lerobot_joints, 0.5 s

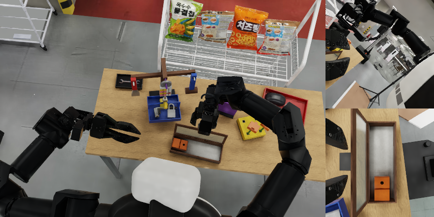R joints 80 -147 -62 -81 2 -34 64, 444 -139 105, -11 2 -99, 15 99 0, 55. L joints -16 68 -30 -104 39 -45 -64, 310 124 312, -14 -98 -13, -73 19 -66, 21. Camera -8 16 1328, 39 2 -92, 9 -100 2
{"right_j1.pos": 80.1, "right_j2.pos": -147.0, "right_j3.pos": -62.3, "right_j4.pos": -80.8, "right_j5.pos": 2.4, "right_j6.pos": -34.2, "right_j7.pos": 64.0, "right_grip.pos": 59, "left_j1.pos": -15.8, "left_j2.pos": 68.1, "left_j3.pos": -29.9, "left_j4.pos": -104.5, "left_j5.pos": 39.3, "left_j6.pos": -45.5, "left_j7.pos": -64.2, "left_grip.pos": 22}

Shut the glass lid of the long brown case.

{"right_j1.pos": 80.2, "right_j2.pos": -146.9, "right_j3.pos": -62.3, "right_j4.pos": -81.0, "right_j5.pos": 2.6, "right_j6.pos": -34.1, "right_j7.pos": 63.9, "right_grip.pos": 47, "left_j1.pos": -15.8, "left_j2.pos": 68.1, "left_j3.pos": -29.9, "left_j4.pos": -104.5, "left_j5.pos": 39.3, "left_j6.pos": -45.5, "left_j7.pos": -64.2, "left_grip.pos": 24}
